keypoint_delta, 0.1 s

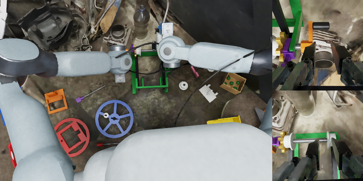R 109 954 436, -3 88 47, 100 0 6, 21. L -80 1027 402, -5 90 42, -100 -2 -7, 24. Camera 1194, 0 98 22, 100 0 0

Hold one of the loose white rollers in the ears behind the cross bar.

R500500500495500500504500500 L492498500500500499500500499
